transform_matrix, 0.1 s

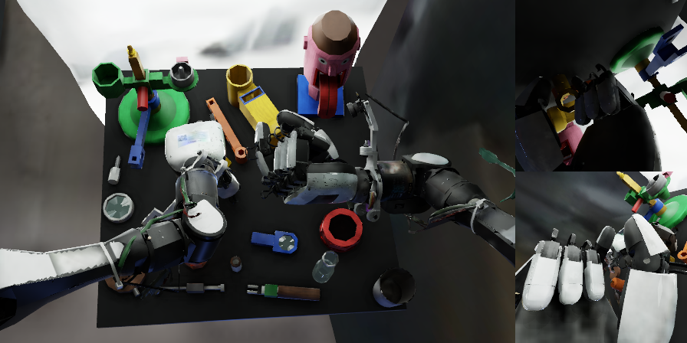R 489 -38 186, 65 63 -42, 53 -78 -35, 19, tips 42 89 60, 44 45 65, 24 70 -1, 38 69 -17, 50 68 -32. L 498 44 12, 19 -48 -85, 94 35 1, 35, tips 23 -97 76, 22 -34 78, 20 -72 15, 37 -71 4, 53 -69 -8. Camera 150 -3 854, 37 -2 -93, -3 -100 0
right matrix: 0.544 0.527 0.653 0.489 -0.005 -0.776 0.631 -0.038 0.839 -0.347 -0.420 0.186; gripper: 0.019; thumb: 0.042 0.089 0.060; index: 0.044 0.045 0.065; middle: 0.024 0.070 -0.001; ring: 0.038 0.069 -0.017; little: 0.050 0.068 -0.032
left matrix: -0.291 0.938 0.189 0.498 0.804 0.347 -0.483 0.044 -0.519 0.012 -0.855 0.012; gripper: 0.035; thumb: 0.023 -0.097 0.076; index: 0.022 -0.034 0.078; middle: 0.020 -0.072 0.015; ring: 0.037 -0.071 0.004; little: 0.053 -0.069 -0.008

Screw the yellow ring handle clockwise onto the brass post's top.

right matrix: 0.544 0.527 0.653 0.490 -0.005 -0.776 0.630 -0.038 0.839 -0.346 -0.419 0.187; gripper: 0.025; thumb: 0.042 0.088 0.060
left matrix: -0.295 0.938 0.180 0.497 0.800 0.345 -0.490 0.043 -0.522 0.000 -0.853 0.009; gripper: 0.000; thumb: 0.023 -0.091 0.075; index: 0.022 -0.041 0.076
